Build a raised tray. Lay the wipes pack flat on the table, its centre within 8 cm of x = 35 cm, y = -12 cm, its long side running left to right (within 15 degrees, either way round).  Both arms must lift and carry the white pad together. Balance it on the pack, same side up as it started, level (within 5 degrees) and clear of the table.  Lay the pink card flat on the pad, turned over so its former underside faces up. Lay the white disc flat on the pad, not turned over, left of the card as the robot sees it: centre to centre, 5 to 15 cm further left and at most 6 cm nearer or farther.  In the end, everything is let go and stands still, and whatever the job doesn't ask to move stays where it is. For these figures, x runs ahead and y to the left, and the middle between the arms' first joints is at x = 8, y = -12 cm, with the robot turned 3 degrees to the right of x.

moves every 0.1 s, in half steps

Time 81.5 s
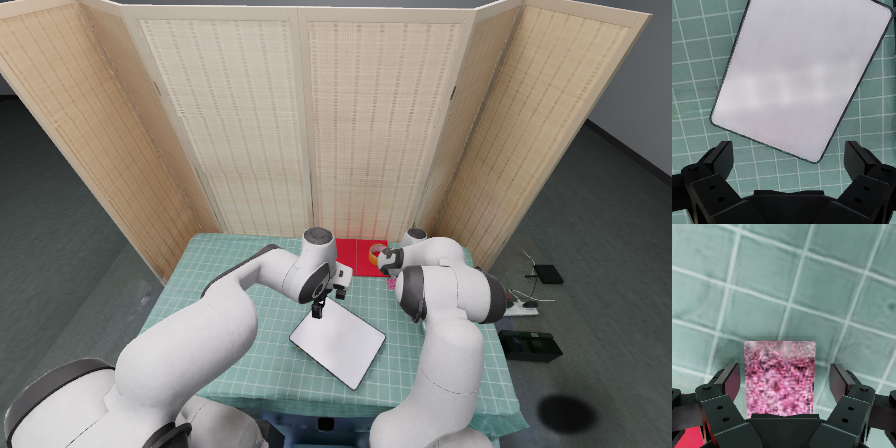C546 R574763414500600499518499402070e561627324 L489702356500600499478499402084e431600259

R499510509
R499512509
R502512508
R502514508
R502514508
R502516508500500500491
R502516508500500500491
R502516508500500500489
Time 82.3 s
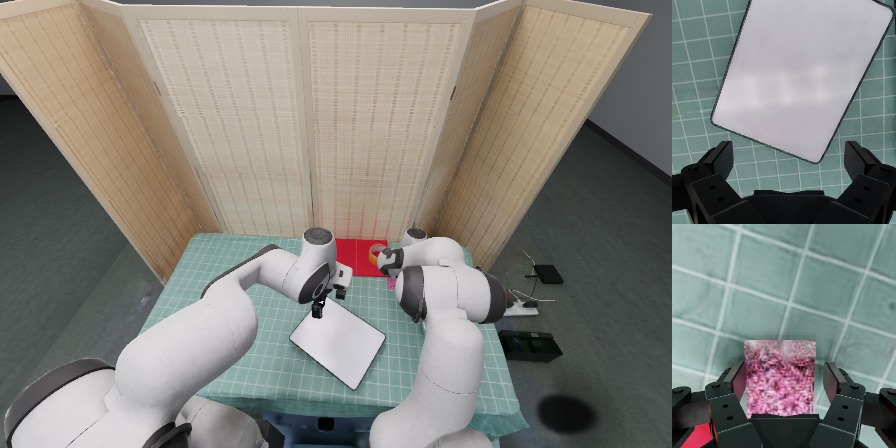C546 R574763414500600499518499402060e561627324 L489702356500600500478500402084e431600259

R502516508500500500495
R502518508
R502518508
R502516508500500500489
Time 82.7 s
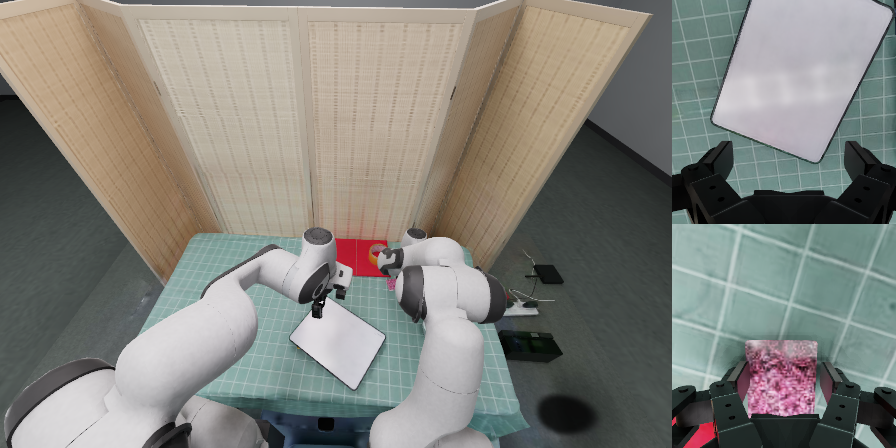C546 R574763414500600500518500402054e561627324 L489702356500600500478500402084e431600259

R502512508500500500489
R501496505500500500492
R501484505
R496460502501500517500 L499500502501500482500
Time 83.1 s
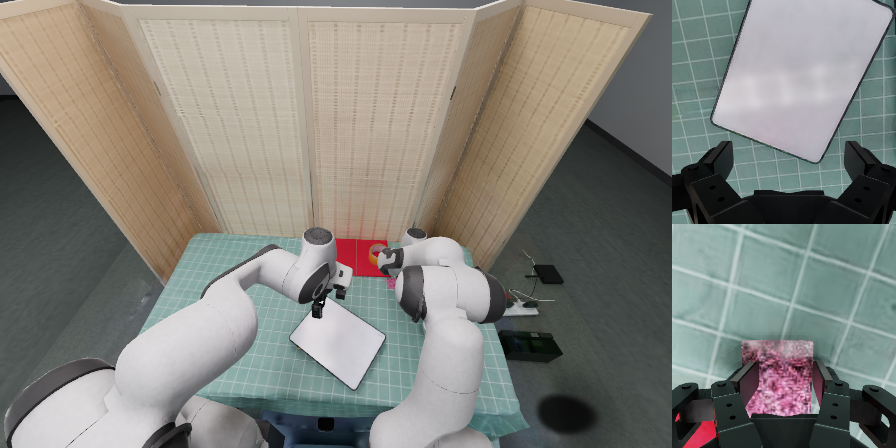C546 R574763414499600500518500402044e562627324 L490702356501600500479500402084e431600258

R491436499501500533500 L497500501500500465500
R479412485501500545500 L487500502500502458500
R473394472502500548500 L477500500500502458500
R466394468500500542500 L477498500501502463500
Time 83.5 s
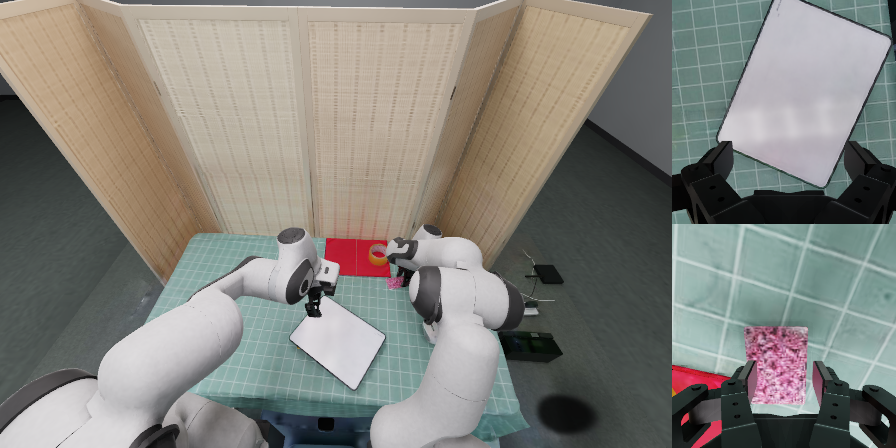C546 R573757414483599500518503402044e567625321 L489702357519598499480503402084e428600257

R450398456500498542500 L483500501503502464500
R435404445500498542500 L489500503503502464500
R433418441501498540500 L492500505502504466500
R432422434501498540500 L500502507502504466500
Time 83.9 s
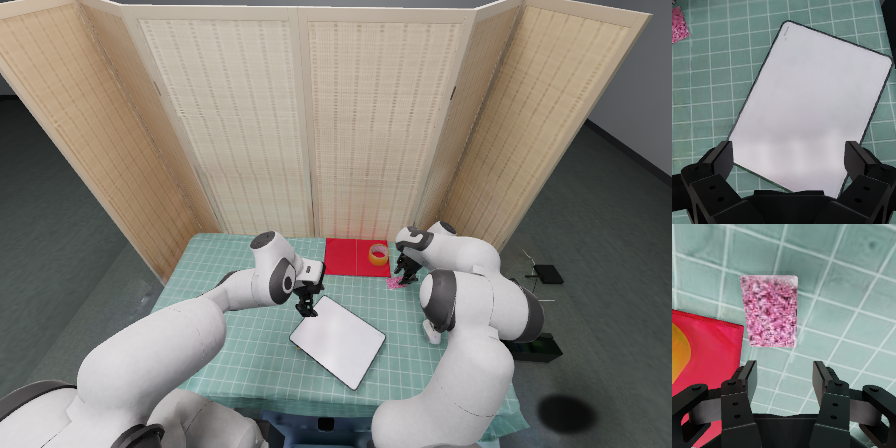C546 R567744409462592500517507402044e570619313 L487702358540592499481507402084e423601255

R431422428503500542500 L507502511501504463500
R433428432502500539500 L512502512502502466500
R433428429502500539500 L514504511500502465500
R429426427503500542500 L518506513501502463500
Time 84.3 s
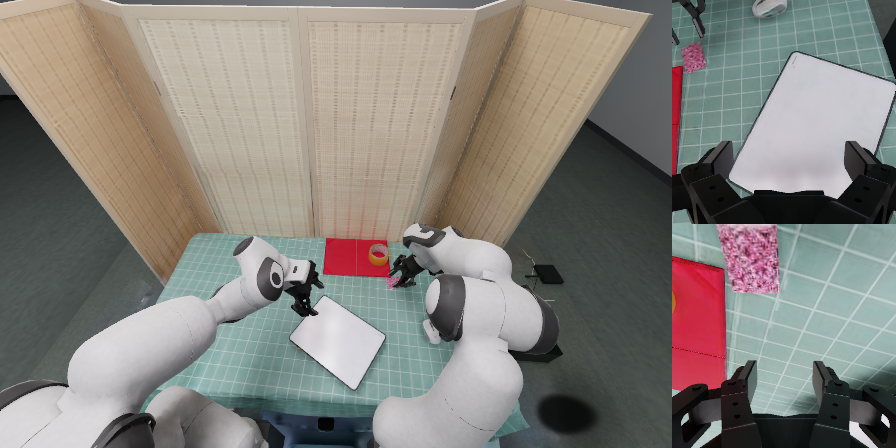C546 R558737401445583500515510402044e570614307 L488701359557582500483511402084e420601256

R431432433502500539500 L520508514502504466500
R429432432504500540500 L521510515500504465500
R426434430504500540500 L524510514500504465500
R430438434505502538500 L525508513499504467500
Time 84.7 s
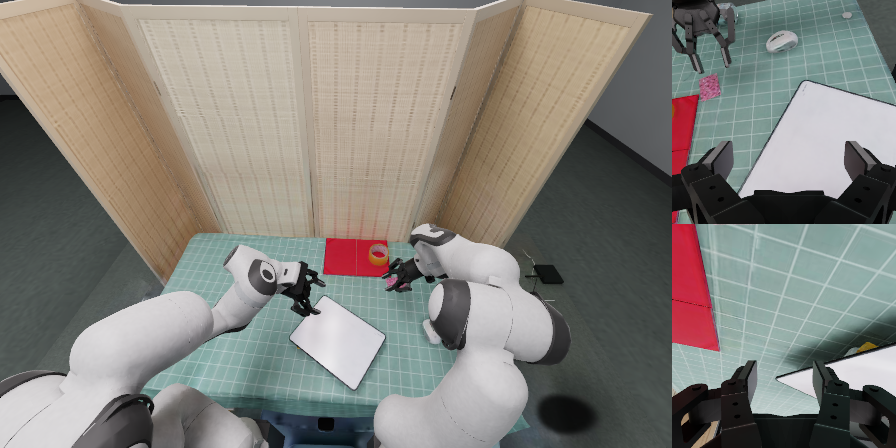C546 R549730393429571499513512402044e570611302 L490702360572570501487515402084e418600260

R428438433505502538500 L525506508497506466500
R425438431506502541500 L528502508497506463500
R429440436505502538500 L525500508498506464500
R426442437505502538500 L527500509499506462500
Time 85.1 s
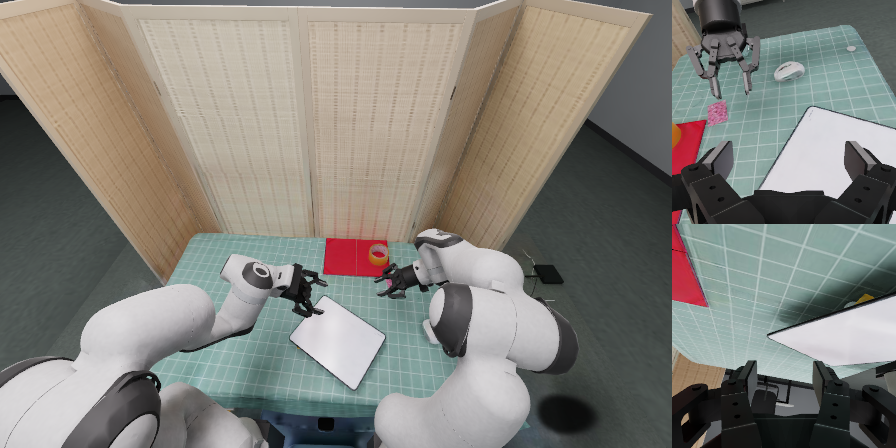C546 R539725385417556499511514402044e569609299 L493702361583556501490517402084e418600266

R423442438506502541500 L528500508499508460500
R427444442505504538500 L528500508499508462500
R426446441507504539500 L527502509499506462500
R423446442506504541500 L528500512500506461500
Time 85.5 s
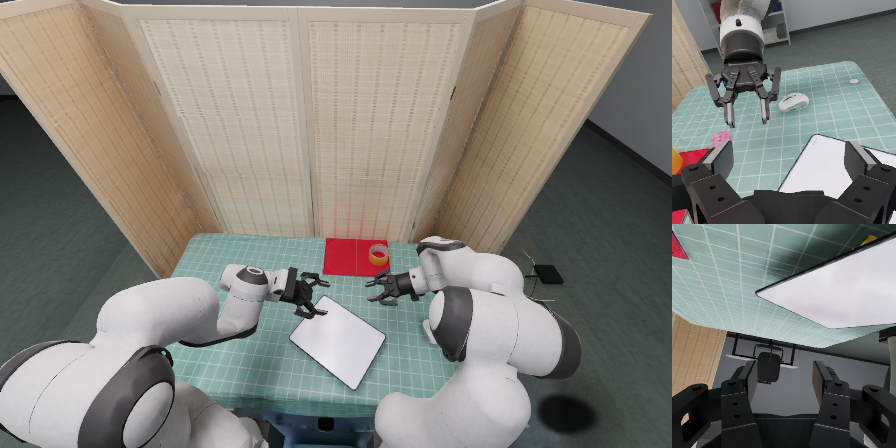C546 R530720378409541499508516402044e568608297 L495702361591541500492518402084e419599271

R427450447505504538500 L527500514501506463500
R423452449505504538500 L527500514499506462500
R421454453505506538500 L526500515499506462500
R425456457506506536500 L525500517501504463500
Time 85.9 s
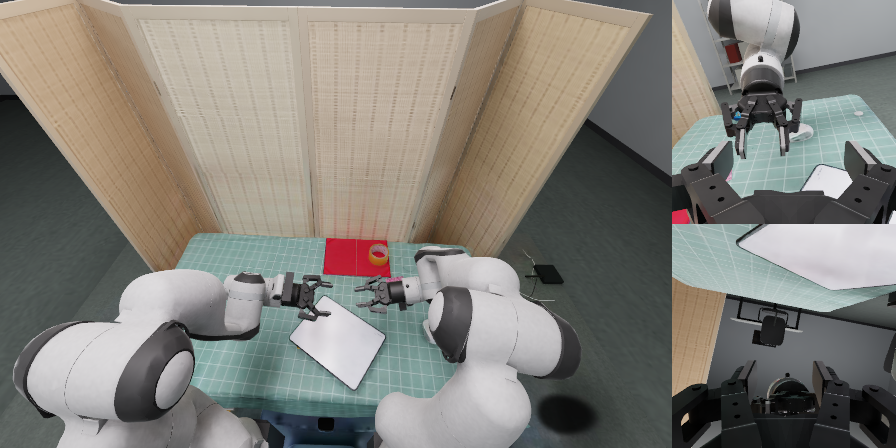C546 R518715370402521499505517402044e567608297 L498701360598520500496519402084e423600280

R446464470505506526500 L519502519501504475500
R452468478506506525500 L516504519502504478500
R459470487504506524500 L516498519502506478500
R460474490504506524500 L516496516502506478500
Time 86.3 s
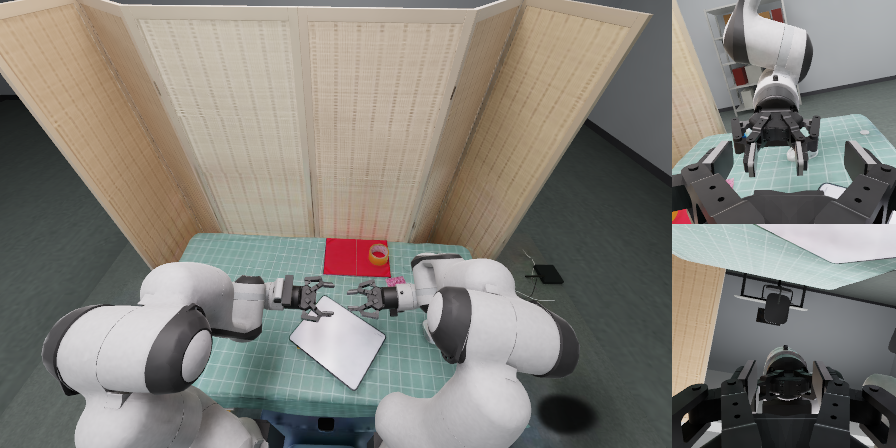C546 R511713366401511499502518402044e567608297 L500701360600509500498519402084e426600287

R460478492504506521500 L513500517502504480500
R464480495505506519500 L511502516500504484500
R468482495503504518500 L510500515501504487500
R471482499503504514500 L508498514502504489500
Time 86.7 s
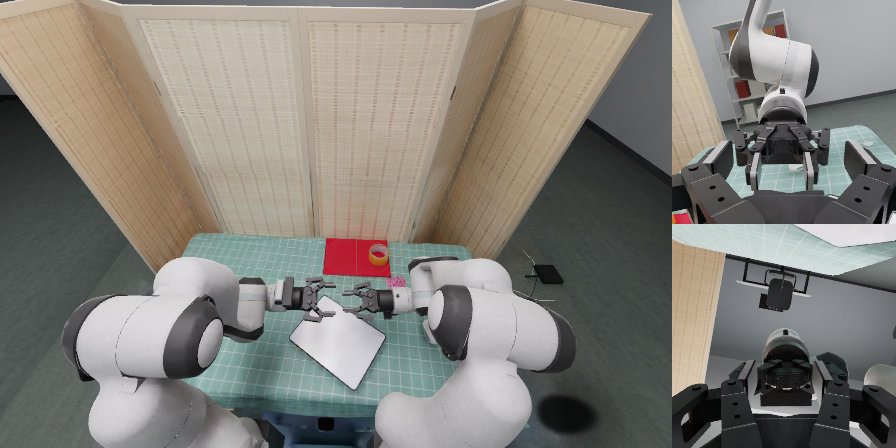C546 R508712364400504500501518402044e568609298 L501701360600504500499519402084e428601291

R471484501504504509500 L508498514502504492500
R470484503505506508500 L508496514501504494500
R473484502505504508500 L508496514501504494500
R480486502504504505500 L506496513501506494500
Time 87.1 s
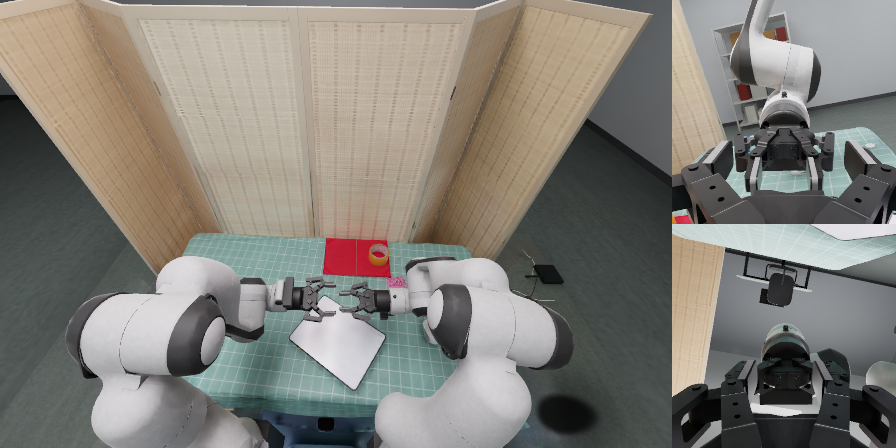C546 R505711364400502500501518402044e568609299 L502701361600502500500519402084e429602292

R486486501504504505500 L507496511501506494500
R489488503504506505500 L507498511500506496500
R491488504504506505500 L505500510500504496500
R491488504504506505500 L504502509
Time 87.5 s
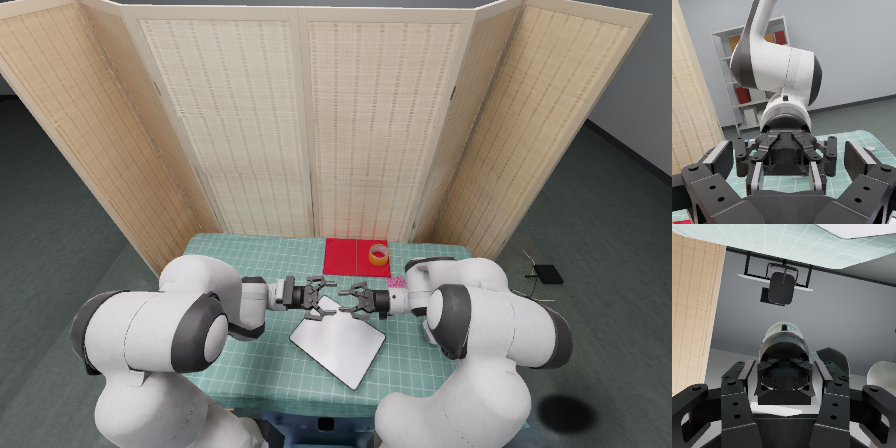C546 R504711364400501500500519402044e568609299 L502701362600501499499520402084e430602294

R493488500 L503502507
R494490499 L500502504
R498492499
R501494498
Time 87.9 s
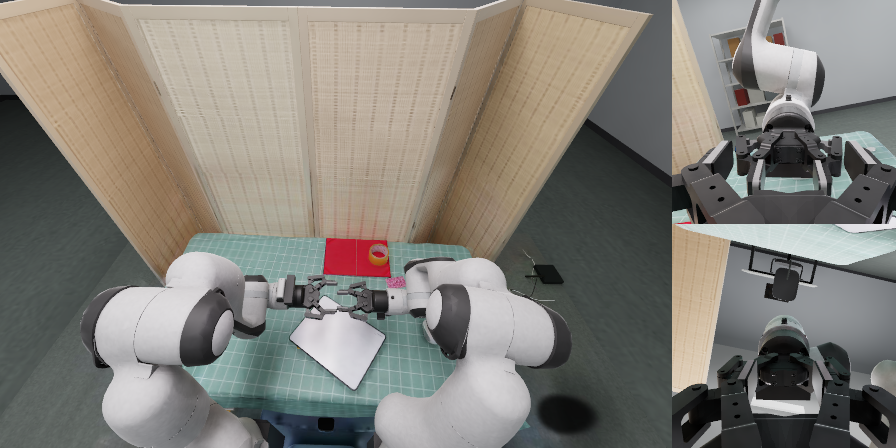C546 R503710364400499502498520402044e567609300 L503701363600500498498519402084e431603296

R503496499 L499496497
R504496498 L500496496
L500496496
L500496496
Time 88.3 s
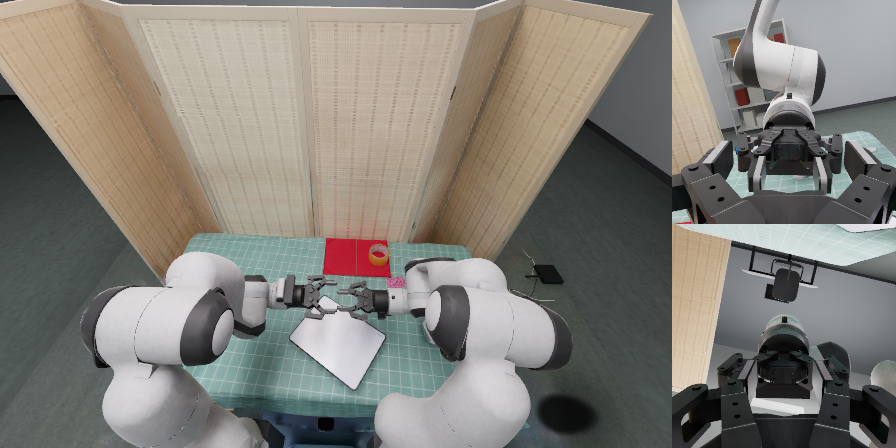C546 R503710364400499502498521402044e567609299 L503701363600500498499519402084e431603296

L500496496
L499496497
L499496497
L499496497
L499498497
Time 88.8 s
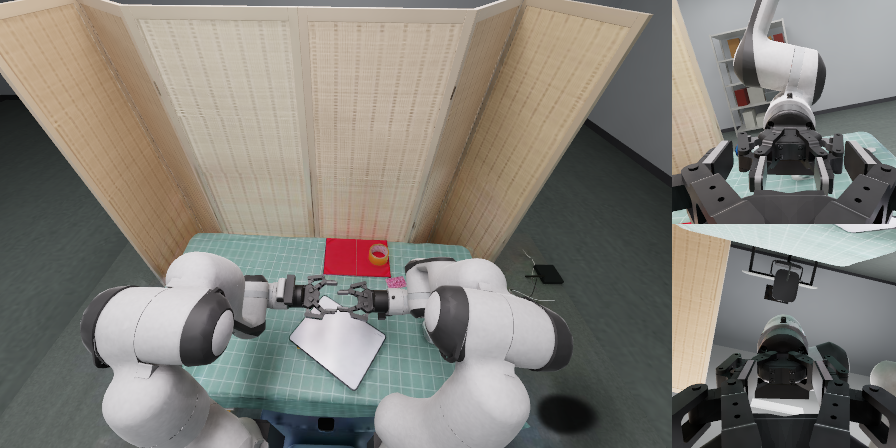C546 R503709364400500502498521402044e566608298 L503701363600500498498520402084e431603296

L499498497
hold
L498500496
L498502496
L498502496
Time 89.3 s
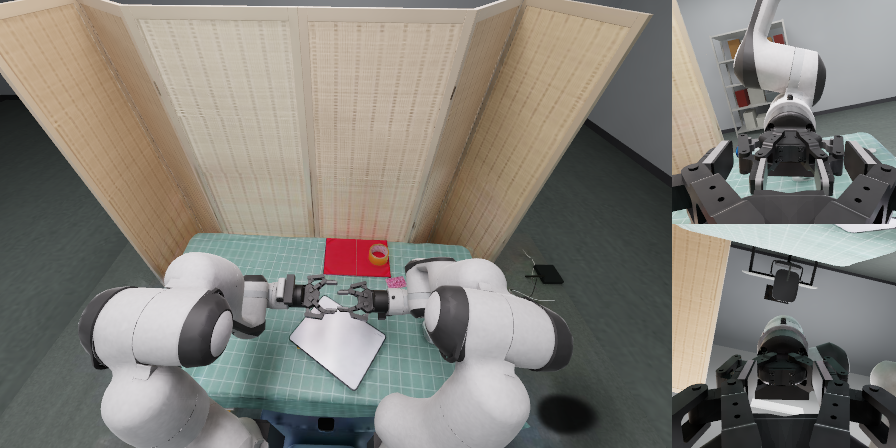C546 R503709364400500502498521402044e566608298 L503701363600499498499520402084e431603296

L499502497
hold
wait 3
R515504502499500483500
R532506505497500466500
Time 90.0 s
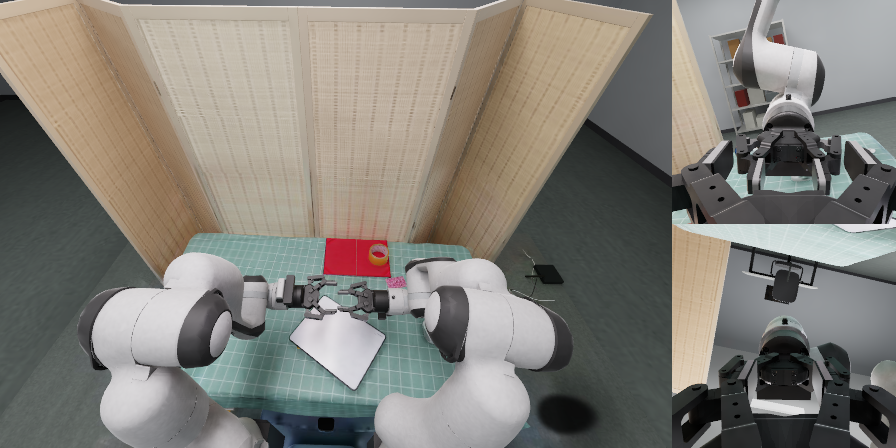C546 R503709364400500502498520402044e566608298 L503701362600499498499520402084e430603295

R559512514497500454500
R579516517500498446500
R581516516500496449500
R583520524501496452528
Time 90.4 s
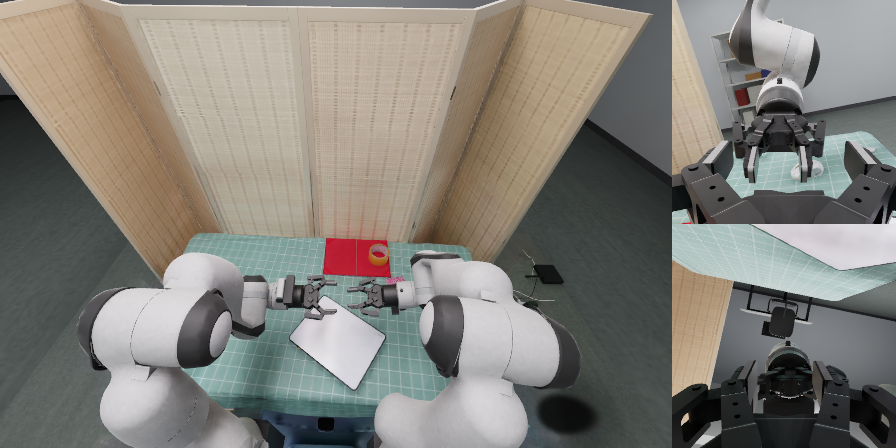C546 R513711368402521503500519402046e562605291 L502701362600500499499520402084e430603295

R585528533501496452528
R580532534499496455524
R580538541499496455515
R581540548498496452506
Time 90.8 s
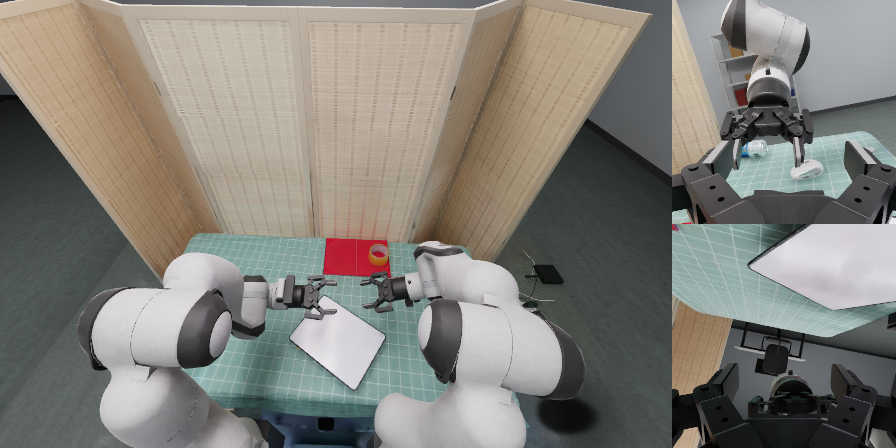C546 R525715372408540503504518402072e561604289 L503701362600500498499520402084e430603295

R576540548499496455500
R575542554499496455500
R575546557499496455500
R571546557500496458500
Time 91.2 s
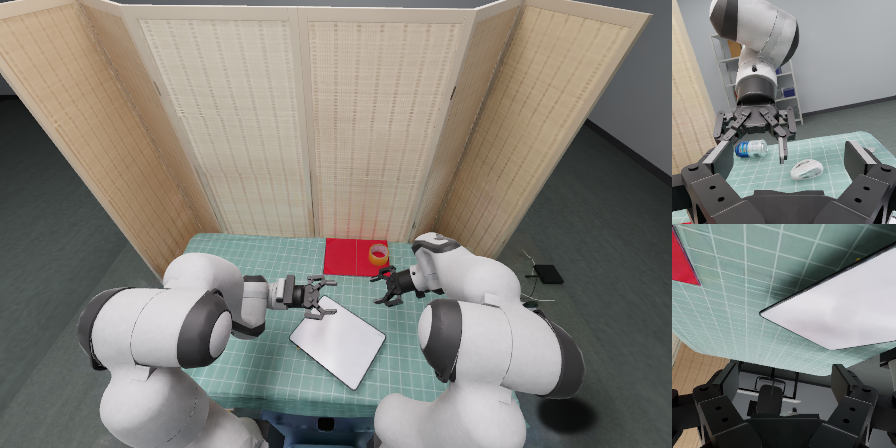C546 R535719379419558503507516402072e561604290 L503701362600500498499520402084e430603295

R572550562500496458500
R573554565498496457500
R569554564499496460500
R568556569499498460500
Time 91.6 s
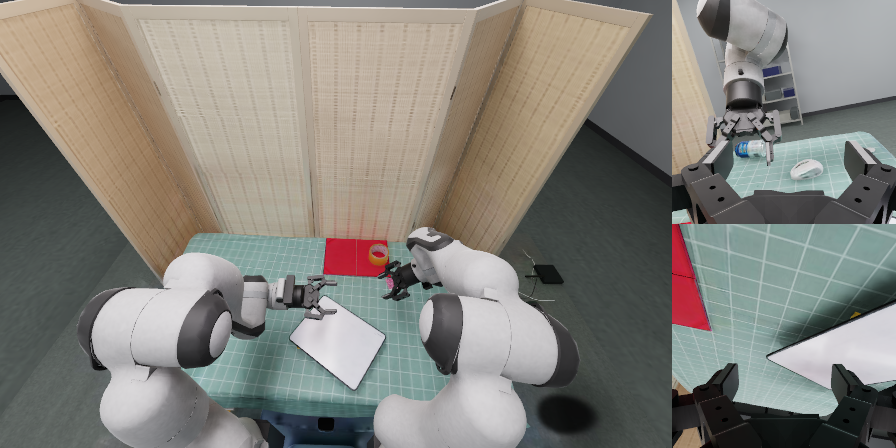C546 R544725386431573502510513401072e563605293 L503701362600500498499520402084e430603295

R571558573498498457500
R567556568499498460500
R567558571500496458500
R568562573501496456500
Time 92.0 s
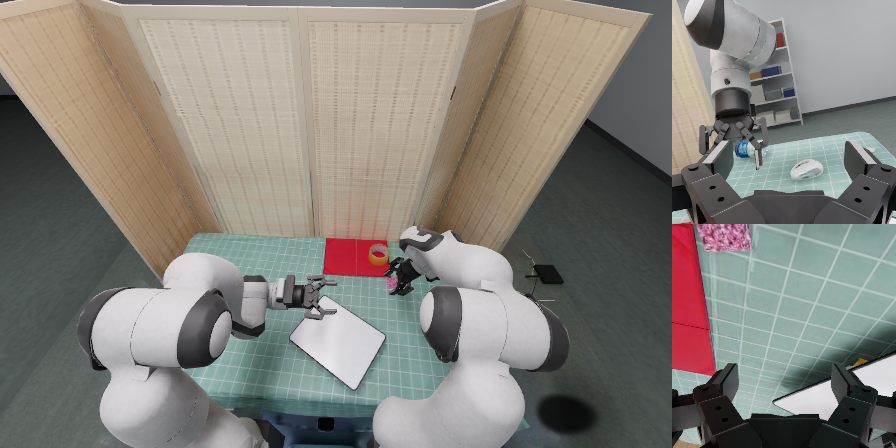C546 R553732394447585501513509401072e564608299 L503701362600500498499520402084e430603295

R564558571501498459500
R562562575501498459500
R562566575501498459500
R559564573500498461500
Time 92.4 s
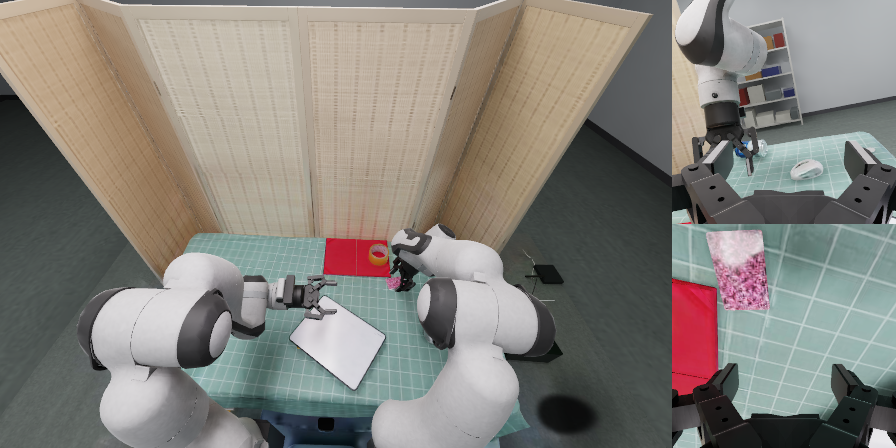C546 R561739401465594500514505401072e565612306 L503701362600500498499520402084e430603295

R557570572501498459500
R558574574502498457500
R553572571503496460500
R544570563503496464500
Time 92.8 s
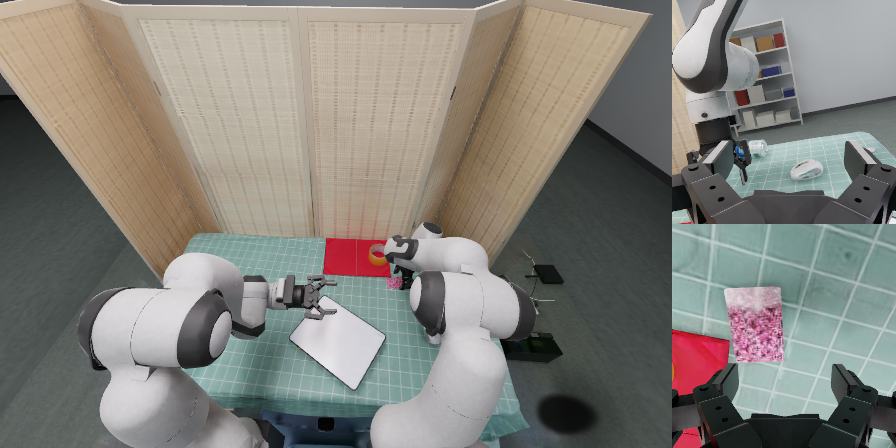C546 R568749408483599499515501401072e564618314 L503701362600500498499520402084e430603295

R537564555504496470500
R531558549504498474500
R528548543503498479500
R524540538504496481500
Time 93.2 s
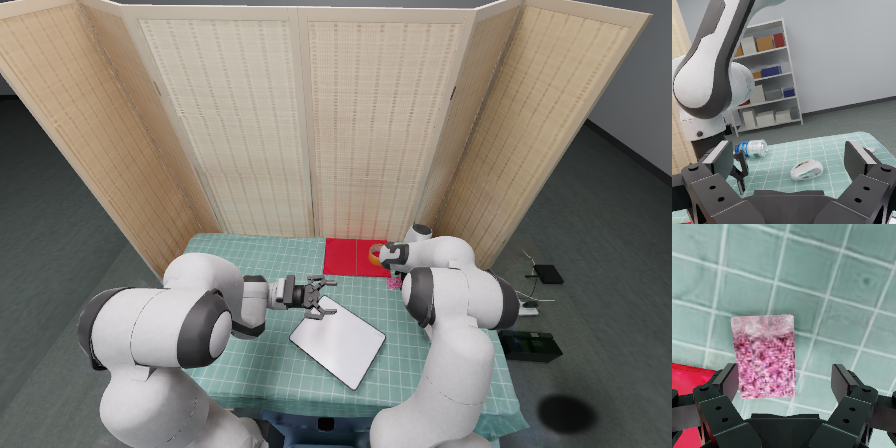C546 R571756411494600498514499401072e563622320 L503701362600500498499520402084e430603295

R521532536505496484500
R518528532505496487500
R515526530505496491500
R514526527504496493500
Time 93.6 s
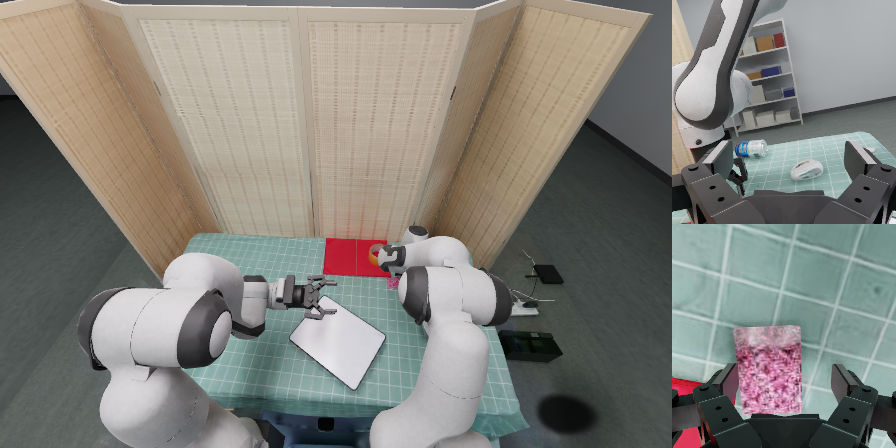C546 R572760413497600498514498401072e562625322 L503701362600500498499520402084e430603295

R512528526504496493500
R512526526506496494500
R511520525506496494500
R510514522506496494500
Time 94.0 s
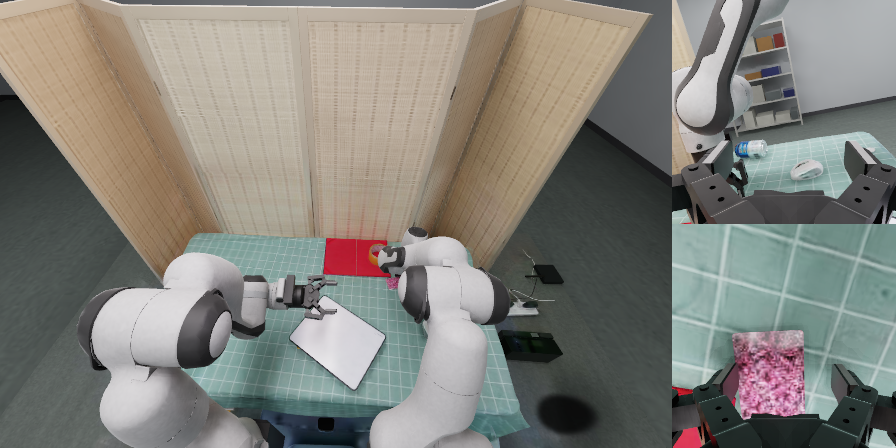C546 R573762413497600497514498401072e562626323 L503701362600500498498520402084e430603295

R510510522506496494500
R510508522506496494500
R510506522506496494500
R508508519503496495500
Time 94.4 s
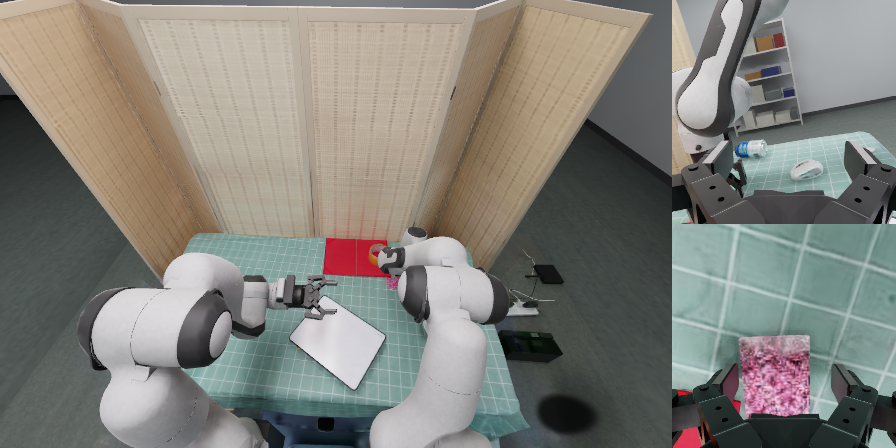C546 R574762415499600499515499401072e562627324 L503701362600500498498520402084e430603295

R504506512
R503504507
hold
hold
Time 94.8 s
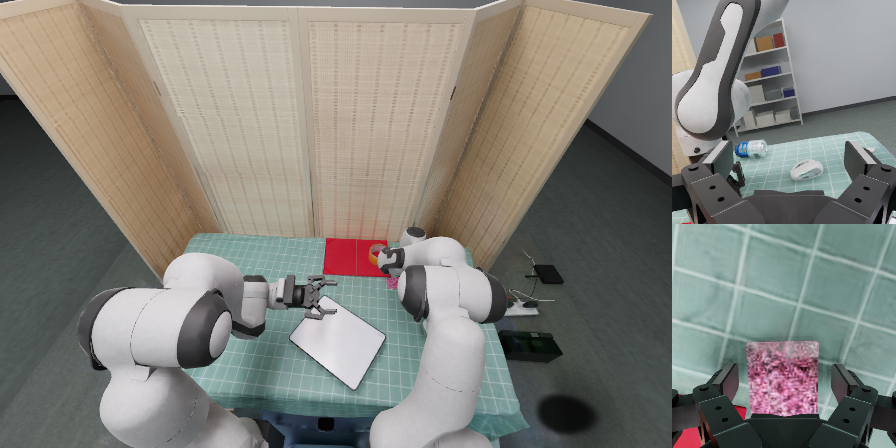C546 R574763416500600500516500401072e562628325 L503701362600500498498520402084e430603295

hold
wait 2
R498498499500496500491
R498498499500494500491
R497500501500494500494
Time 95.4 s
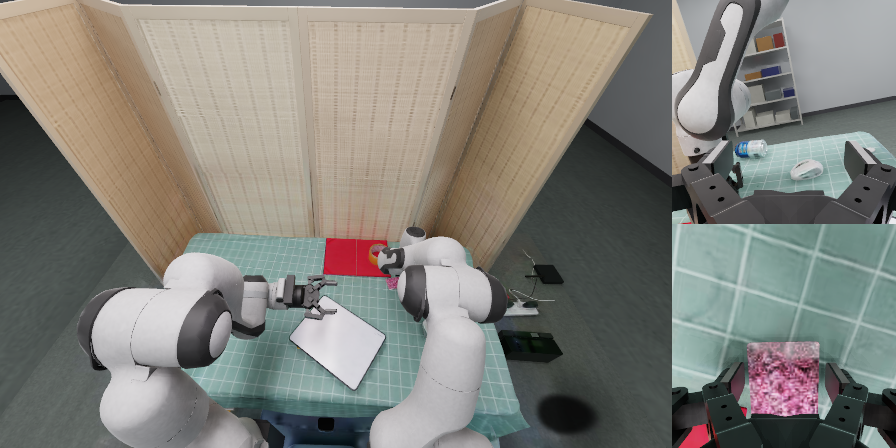C546 R574763416500600500517500401063e562628325 L503701362600500498498520402084e430603295

R499504502
R499506502
R499508502
R499508502
R499506502
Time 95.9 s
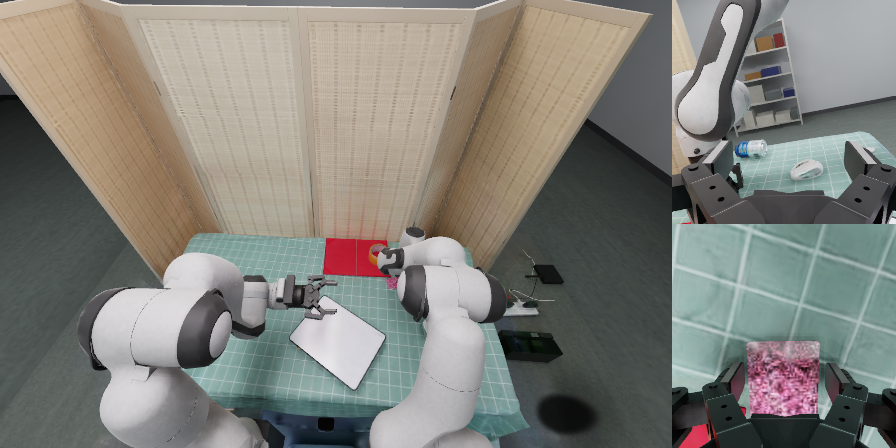C546 R574764416500600499517499402063e562628325 L503701362600500498498520402084e430603295

R501506503
R501504503
R501504503
hold
hold
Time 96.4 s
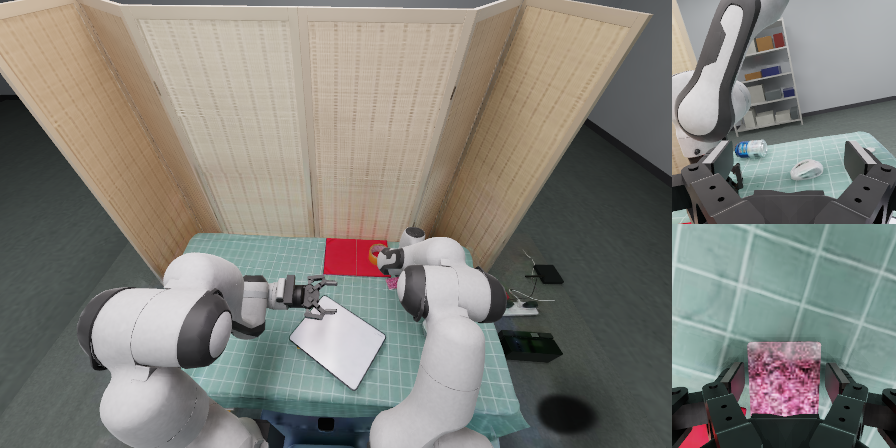C546 R574764416500600500519500402063e562628325 L503701362600500498498520402084e430603295

hold
hold
hold
R500504500499500502494
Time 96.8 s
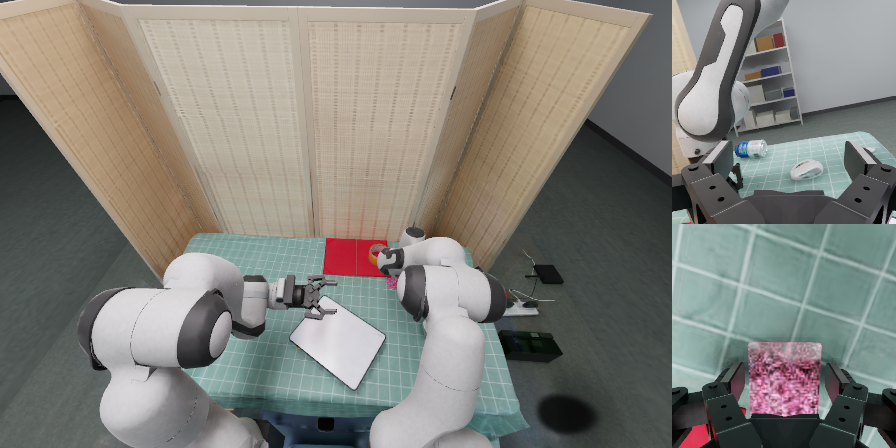C546 R574764416500600500519500402062e562628325 L503701362600500498498520402084e430603295

R500504500499500502494
R499506497
R500508496
R500508496
R500508496
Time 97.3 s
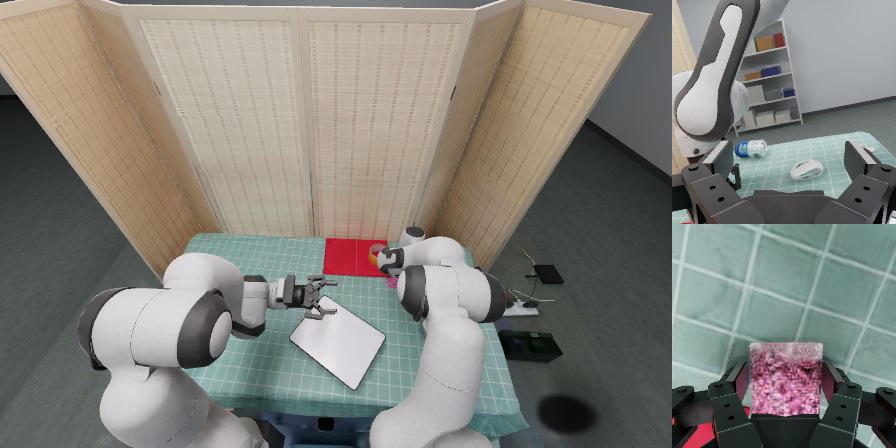C546 R574764417500600500520500402057e562629325 L503701362600500498498520402084e430603295

R500508496499502502487
R500508496499502502487
R500510493499502502490
R500510493499502502491
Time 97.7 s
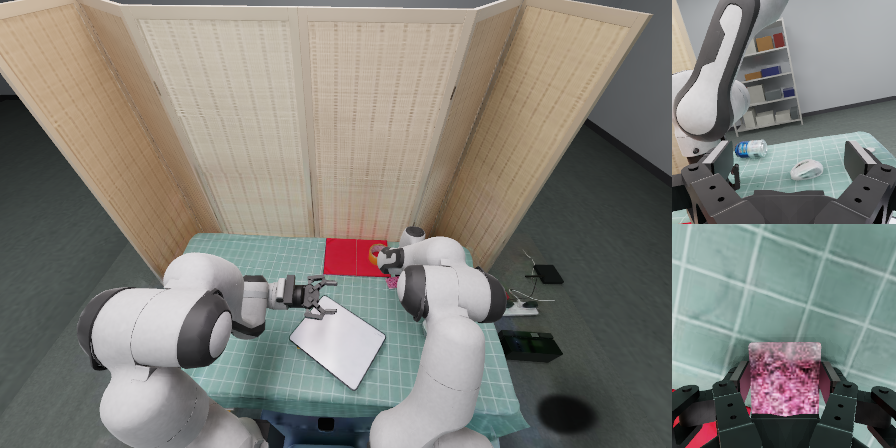C546 R574763417500600500520500402053e562628325 L503701362600500498498520402084e430603295

R500510493499502502491
R500510493499502502491
R500510493
R500510493
R500510493
R500510493
R500502496
R501496498
R501484498
R501472498
R501456498
R499440497
R496442495
R493448491
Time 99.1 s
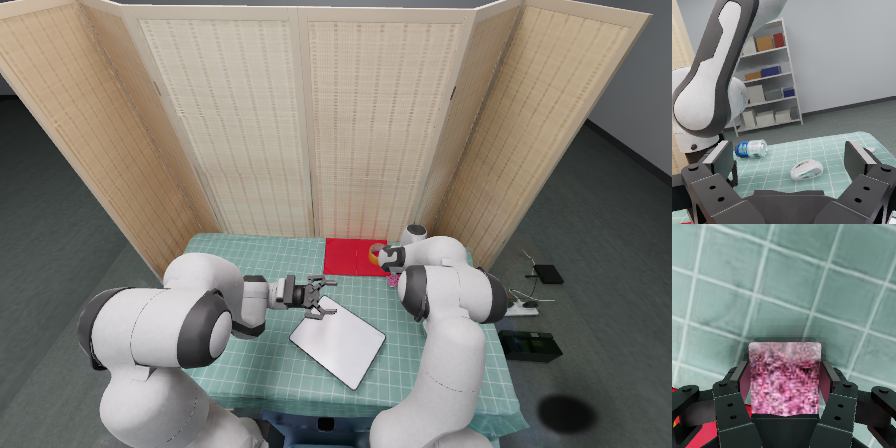C546 R575761419501600501519501402053e562628325 L503701362600500498498520402084e430603295

R492456486
R491464483
R490468482
R490470482
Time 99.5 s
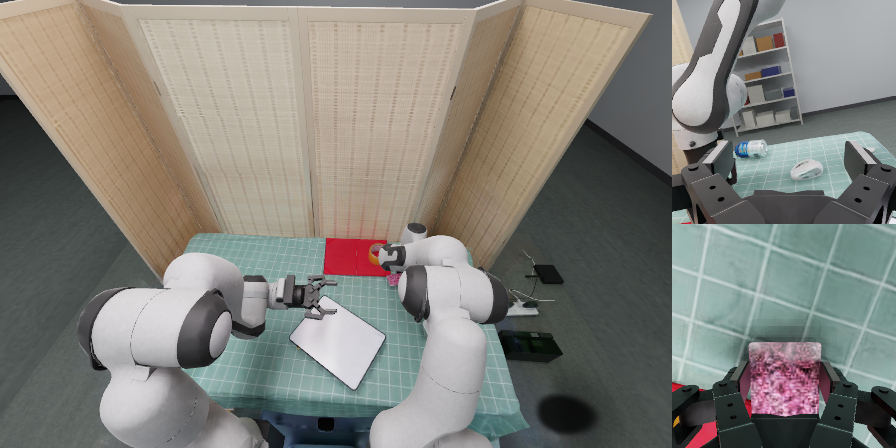C546 R575760419501600501519501402053e562627324 L503701362600500498498520402084e430603295

R492470486
R494478487
R496488488
R497498489
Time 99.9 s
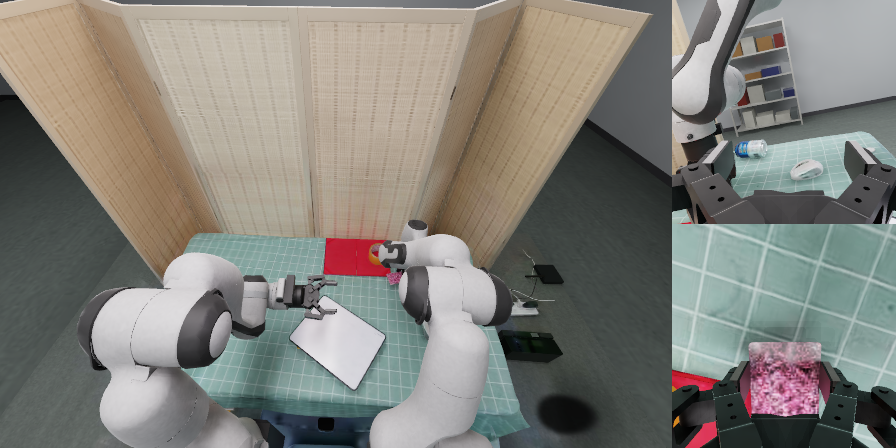C546 R574755417500600500519500402053e562625322 L503701362600500498498520402084e430603295

R498506492
R499506497
R501506503
R501502505
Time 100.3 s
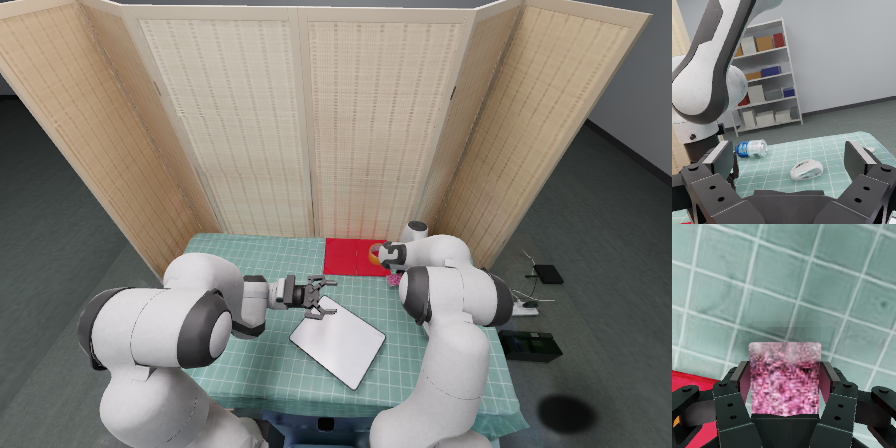C546 R574756416500600499519499402053e562624322 L503701362600500498498520402084e430603295

R502502508
R500502507
R500502507
R500502507
R500502507
R500502507
R500502507
R501502505
R500502504
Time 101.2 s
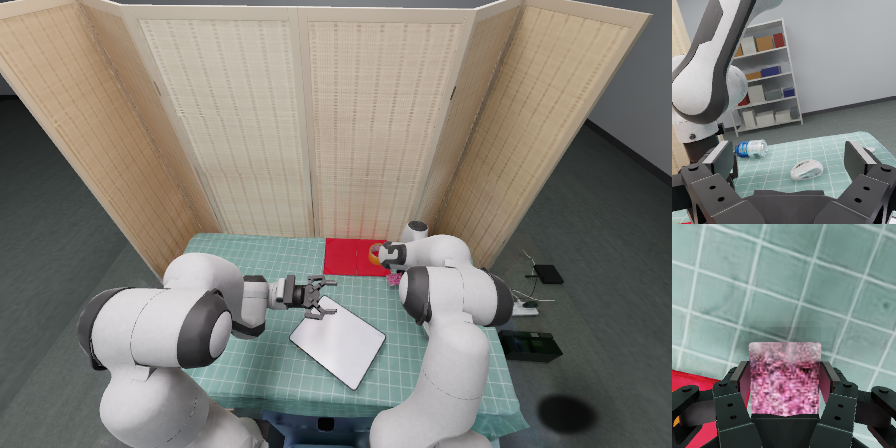C546 R574756416500600500519500402053e562624321 L503701362600500498498520402084e430603295

R501502503
R501502503
R496484500500500516490
R492464498499500532490
R478434478500500547490
R469408454497498552490
